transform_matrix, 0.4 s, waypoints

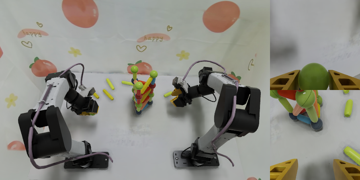R 276 -169 96, 8 78 -62, 93 -29 -23, 45. L 197 228 111, -11 -40 -91, -5 -91 41, 32. Camera -124 20 829, 52 0 -85, -1 -100 -1
right matrix: 0.356 0.931 0.084 0.276 0.562 -0.285 0.777 -0.169 0.747 -0.229 -0.624 0.096; gripper: 0.045
left matrix: 0.993 -0.046 -0.109 0.197 -0.086 -0.913 -0.400 0.228 -0.081 0.406 -0.910 0.111; gripper: 0.032

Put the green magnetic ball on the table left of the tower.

right matrix: 0.440 0.898 0.022 0.317 0.621 -0.322 0.714 -0.177 0.648 -0.300 -0.700 0.078; gripper: 0.044
left matrix: 0.996 -0.012 -0.085 0.216 -0.028 -0.981 -0.190 0.268 -0.081 0.192 -0.978 0.080; gripper: 0.027
